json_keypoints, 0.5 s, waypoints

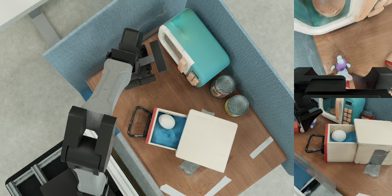R 285 247 19, 26 -1 -97, -30 -95 -7, 64. Camera 208 28 1029, 8 12 -99, 82 -57 0
{"arm": {"points": [253.8, 248.4, 134.6, 297.5, 287.2, 21.6, 272.3, 207.1, 15.7]}}

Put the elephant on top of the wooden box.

{"arm": {"points": [259.2, 248.3, 134.3, 301.1, 275.9, 21.6, 285.1, 221.7, 16.7]}}
